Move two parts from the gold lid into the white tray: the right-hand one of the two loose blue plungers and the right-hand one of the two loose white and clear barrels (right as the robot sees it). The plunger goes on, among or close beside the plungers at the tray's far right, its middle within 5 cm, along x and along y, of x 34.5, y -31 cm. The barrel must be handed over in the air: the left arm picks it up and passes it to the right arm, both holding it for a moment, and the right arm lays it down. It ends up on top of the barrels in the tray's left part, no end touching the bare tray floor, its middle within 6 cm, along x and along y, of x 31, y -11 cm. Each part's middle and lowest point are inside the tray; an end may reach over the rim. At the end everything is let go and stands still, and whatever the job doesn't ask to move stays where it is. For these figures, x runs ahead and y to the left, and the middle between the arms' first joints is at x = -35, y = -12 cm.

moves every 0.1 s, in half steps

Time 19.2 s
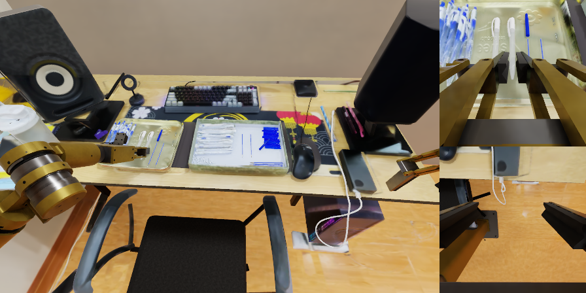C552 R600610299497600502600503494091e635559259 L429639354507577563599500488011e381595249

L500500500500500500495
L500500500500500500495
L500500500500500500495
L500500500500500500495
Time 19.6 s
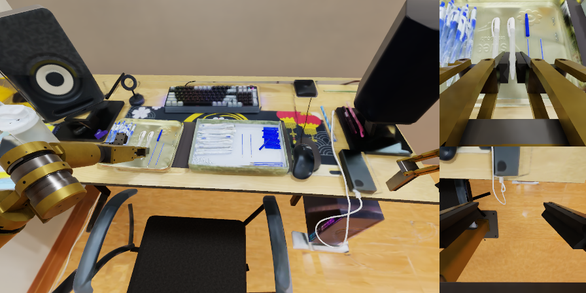C552 R600610299497600502600503494091e635559259 L429639354507577563599500488009e381595249

L500500500500500500507
hold
hold
hold
hold
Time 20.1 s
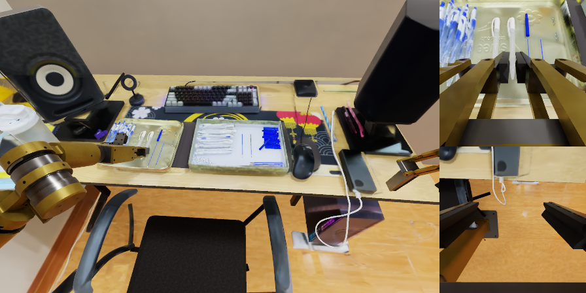C552 R600610299497600502600503494091e635559259 L429639354507577563599500488009e382595249

L502470502e518498501
L502418502e558488504
L508408497e568484503
L516450497e538490501
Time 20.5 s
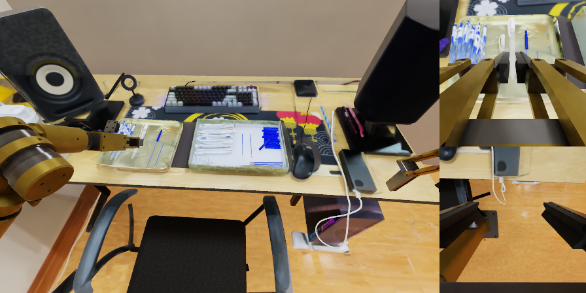C552 R600610299497600502600503494091e635559259 L428627354506577563599501488009e389593250

L510488499
hold
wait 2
L504498502500504500500e498500502
L520498505500512502500e497496508
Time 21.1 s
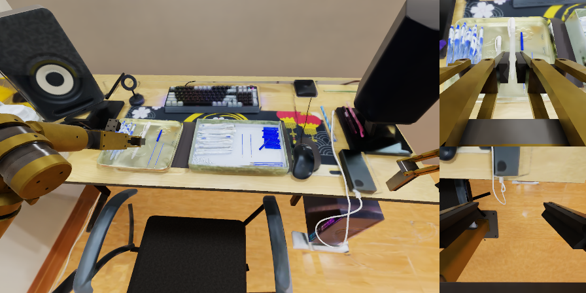C552 R600610299497600502600503494091e635559259 L431626353509578563599501485009e391593250

L543496507502522506500e495492516
L561494512505532510500e493488522
L573494513505540512500e490484531
L583494511505548512500e486478537
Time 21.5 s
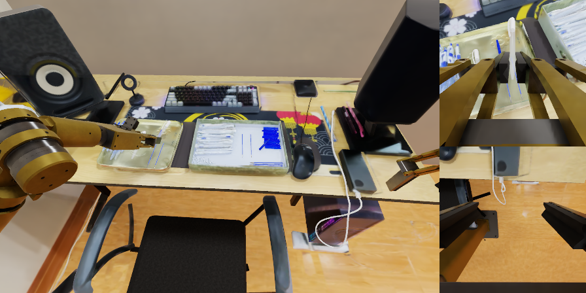C552 R600610299497600502600503494091e635559259 L443626355518577561593506464009e389591254

L589496508507552514500e485474541
L588498504507556516500e485470543
L586500498509558515500e483466545
L580500497509556513500e479464547
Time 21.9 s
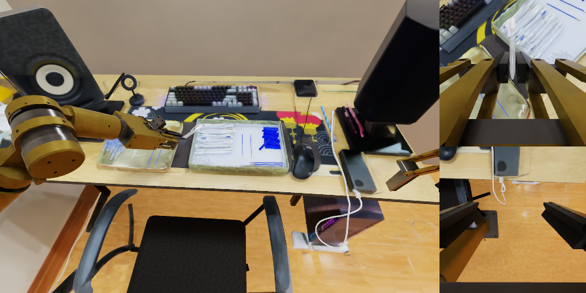C552 R600610299497600502600503494091e635559259 L466626354538577552564519426009e386584264

L570504495509556513500e479460547
L562502496511554511500e479458545
L548502499511550507500e477458544
L536498502510544505500e477456542
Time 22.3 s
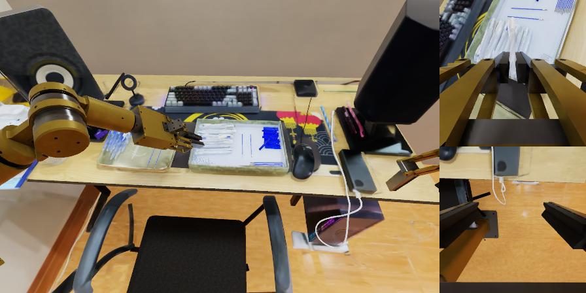C552 R600610299497600502600503494091e635559259 L480627352552576539528528408009e381576273

L525494510510538505500e477454540
L517490517512534503500e478454538
L508484526512528499500e476456532
L500482530512524499500e478460528
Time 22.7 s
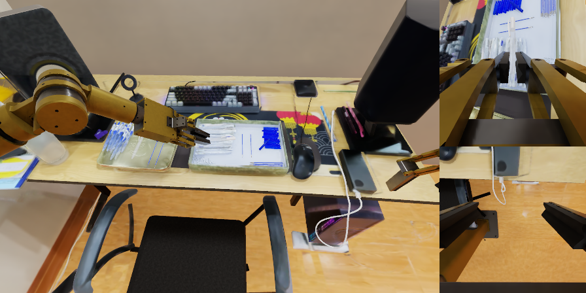C552 R600610299497600502600503494091e635559259 L485625354560574531503536407009e377567280

L496478536512518497500e480462523
L494476536512514497500e481466519
L488478537512510497500e483472515
L490480533510506497500e485478513
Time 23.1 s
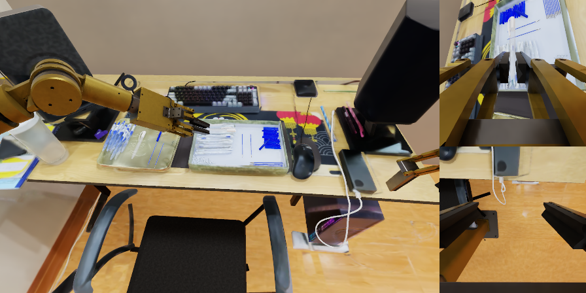C552 R600610299497600502600503494091e635559259 L484620360565569530495544410009e374561284

L490486525506504498500e489482509
L493490516e494490504
L497496508e498496502
hold
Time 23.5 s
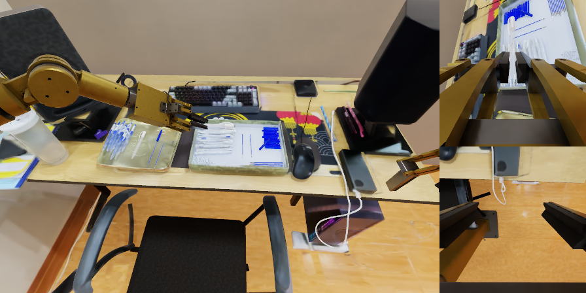C552 R600610299497600502600503494091e635559259 L483619363566568531494546411009e373559285

hold
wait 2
R496502502500498502500e498500500
R481504513502492504500e494500504
R458508525503484508500e485502509
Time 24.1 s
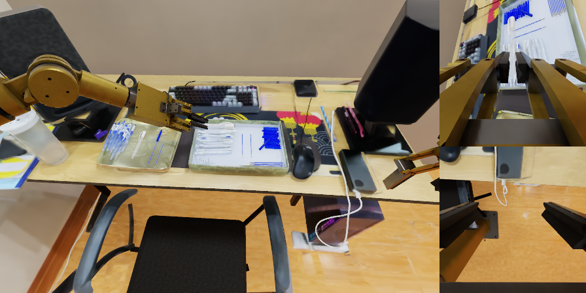C552 R598611301495600503600505498091e634559259 L483619363566568531494546411009e373559285

R436514536505474512500e477502512
R415516548507468514500e471502516
R399516555509464515500e463502518
R384514560513458517500e457502521
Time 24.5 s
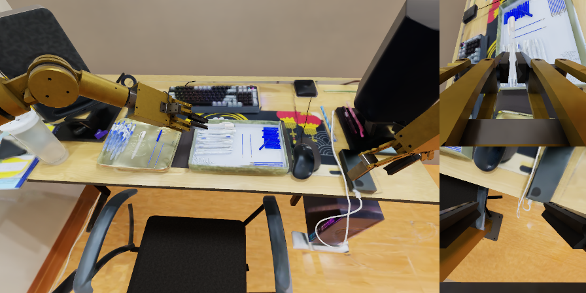C552 R583613310485599506597513520091e629559262 L483619363566568531494546411009e373559285

R372516563517454517500e453500521
R364516565519452517500e449498523
R360512565521450515500e443494524
R356510566525450512500e440490526
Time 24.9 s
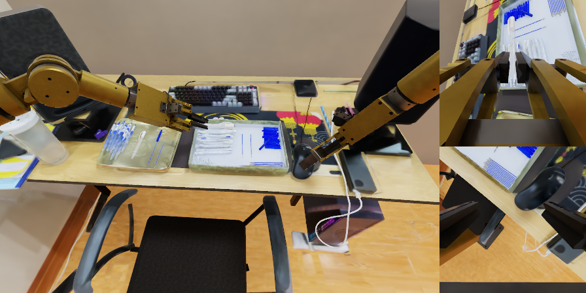C552 R552617327469594513578517560091e617559267 L483619363566568531494546411009e373559285

R356508566529450510500e439486524
R360506561530450506500e439484522
R366504561532452504500e437480522
R374500559534456500500e439480518
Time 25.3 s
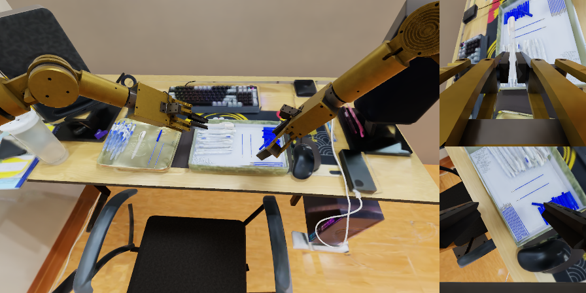C552 R527618339459589521554505584091e607556271 L483619363566568531494546411009e373559285

R385500556536458498500e443478516
R395496553538460495500e447478514
R409494550536464494500e451478511
R419490545534466492500e453476509
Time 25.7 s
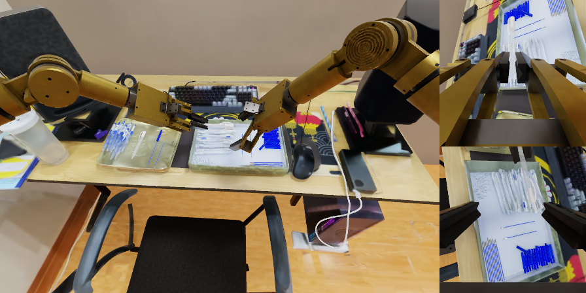C552 R503618352454582533523475594091e595551273 L483619363566568531494546411009e373559285

R433488543531472490500e458478507
R446486538528476492500e466482506
R458488529524482492500e474486504
R469492522518488495500e480488503
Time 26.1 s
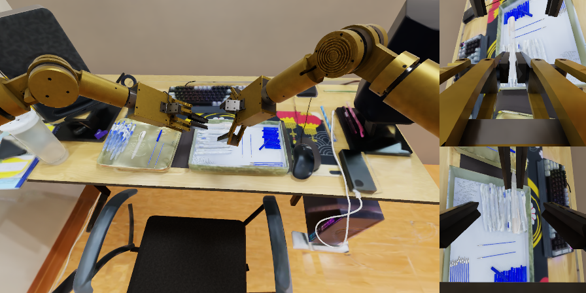C552 R493616360453578542507456590091e589548275 L483619363566568531494546411009e373559285

R481494511510492497500e488492501
R494498504e494496500
hold
hold
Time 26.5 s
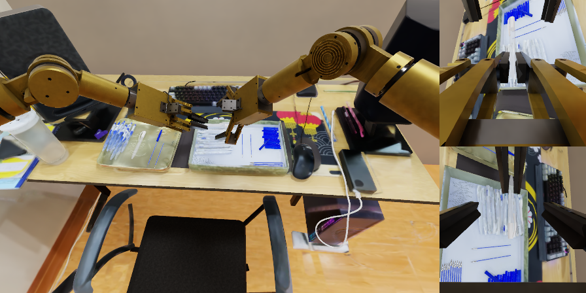C552 R492615361452577543505454588091e587547275 L483619363566568531494546411009e373558285

hold
hold
R498502500500500498460
R498504502500500496460
R496504502500500498460
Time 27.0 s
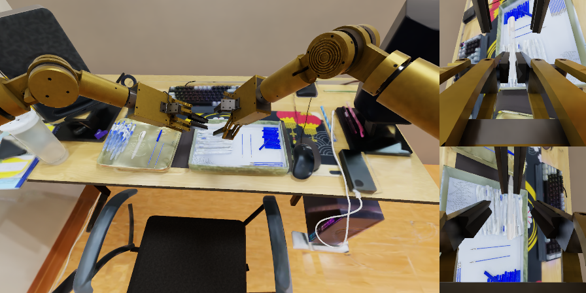C552 R491615361453577543504453588063e586547275 L483619363566568531494546411009e373558285

R496504502500500498465
R498506502500500498481
R498504502500500498492
R498504502
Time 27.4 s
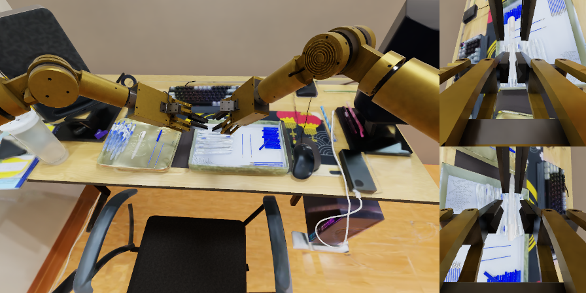C552 R491617361454578543503454589027e584546275 L483619363566568531494546411009e373558285

R498504502
R498504502
R498504502
R498506502
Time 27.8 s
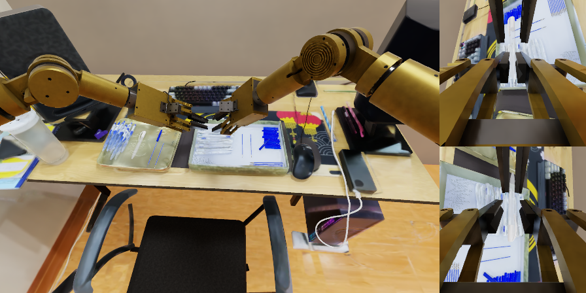C552 R491618362455578543503453588027e583546275 L483619363566568531494546411009e373558285

R498504500
R498504500
R498504502
R498504502
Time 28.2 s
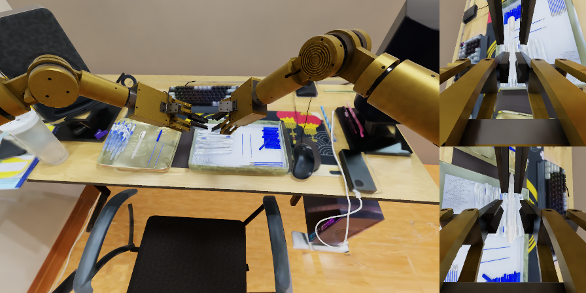C552 R491618362455578543503453588027e583546275 L483619363566568531494546411009e373558285

R498504502
hold
hold
hold
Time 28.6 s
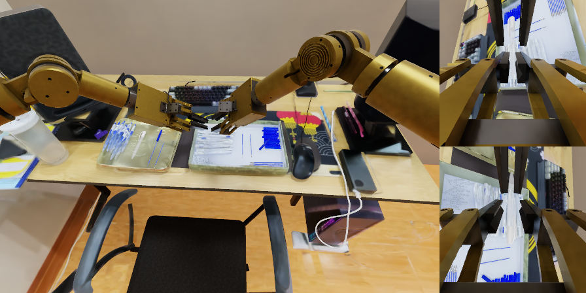C552 R490618363455578543503453588027e582546275 L483619363566568531494546411009e373558285

hold
R500500500500500500495
R500500500500500500495
R500502500500500500493
R500500500500500500493
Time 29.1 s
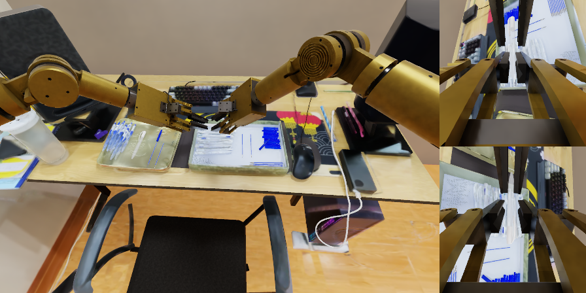C552 R490618363455578543503453588022e582546275 L483619363566568531494546411009e373558285

R500500500500500500493
R500500500500500500493
R500500500500500500494
R500500500500500500495
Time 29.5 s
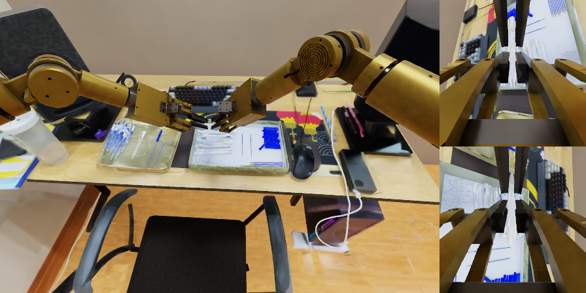C552 R490618363455578543503453588012e582546275 L483619363566568531494546411009e373558285

R500500500500500500495
R500500500500500500495
R500500500500500500495
R500500500500500500495
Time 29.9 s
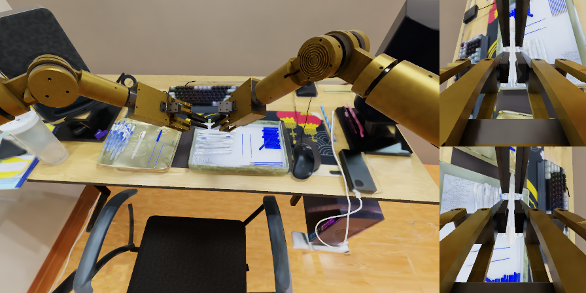C552 R490618363455578543503453588009e582546275 L483619363566568531494546411009e373558285

R500500500500500500495
R500500500500500500507
hold
hold
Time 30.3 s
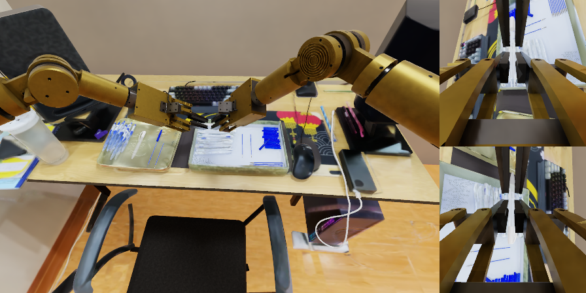C552 R490618363455578543503453588009e582546275 L483619363567568531494546411009e373558285

hold
L498500500502500500519
L498500500502500500519
L500500500500500500514
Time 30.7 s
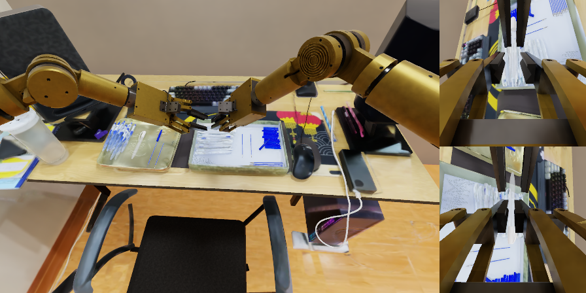C552 R490618363455578543503453588009e582546275 L483618364567568531494547412025e372559285

hold
hold
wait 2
L496488498
L492478497
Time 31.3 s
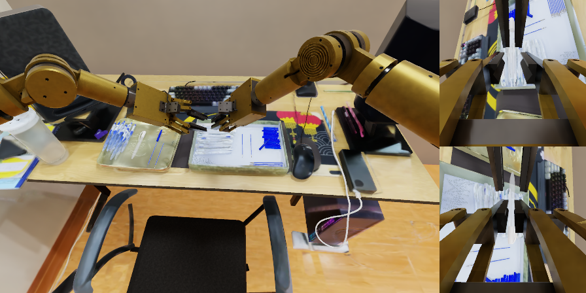C552 R490618363455578543503453588009e582546275 L483617363566568531494546411027e372558285

L490472497
L490472497
L494482498
L494480500
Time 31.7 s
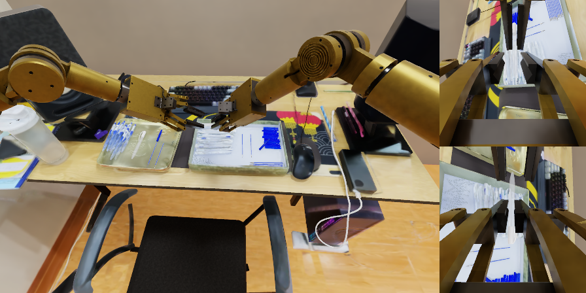C552 R490618363455578543503453588009e582546275 L481613362566568531494546412027e369557286

L492476499
L492470497
L490470497
L494482500
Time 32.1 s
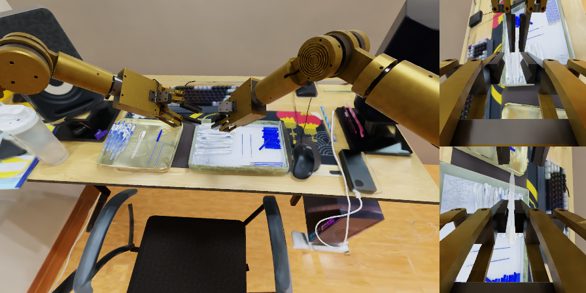C552 R490618363455578543503453588009e582546275 L479608361566568531494546412027e367555286

L498492502
hold
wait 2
R500506500498506500500e494500498
R498522504492520503500e480500497
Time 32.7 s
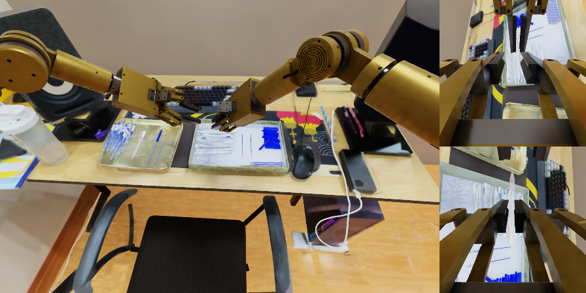C552 R491619363456579544507455589009e581546274 L479607361566568531494546412027e367555286

R494538504484532507500e462500495
R492550499481538509500e451500491
R492552495481540509500e451502489
R491546491484534507500e457500489
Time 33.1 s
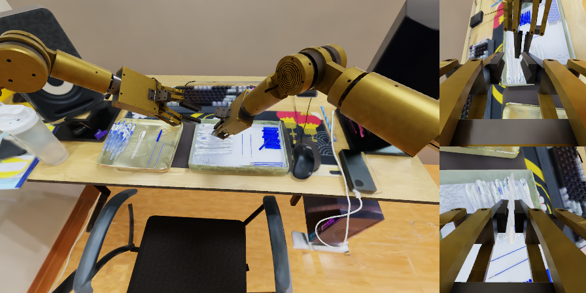C552 R491628364463582545532466588009e573546273 L479607361566568531494546412027e367555286

R491530489490520505500e473500492
R495512492496506502500e490500497
R498504498
hold
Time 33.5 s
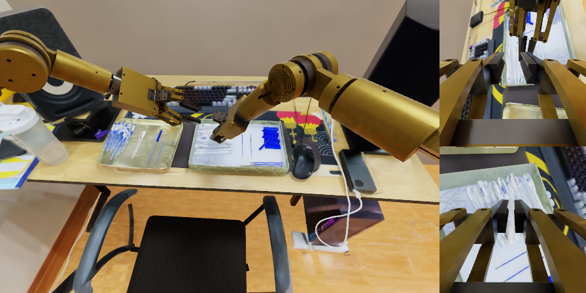C552 R490632363465583544541471587009e570546272 L479607361566568531494546412027e367555286

hold
hold
hold
R500500500500500500519
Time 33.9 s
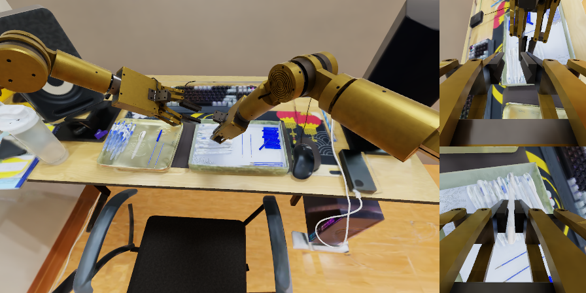C552 R490632363465583544541472586011e569546272 L479607361566568531494546412027e367555286

R500498500500500500519
R500500500500500500514
hold
hold
